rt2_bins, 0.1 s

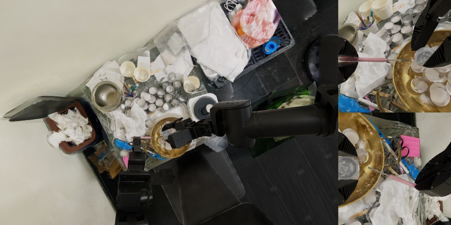R 253 33 74, 6 67 -74, 100 -9 1, 37. L 293 149 132, 56 -9 -83, -65 58 -50, 7. Camera 331 -23 762, 1 1 -100, -44 -90 -1

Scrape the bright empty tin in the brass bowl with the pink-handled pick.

0 126 128 125 128 128 128 185 126 124 126 128 127 128 255
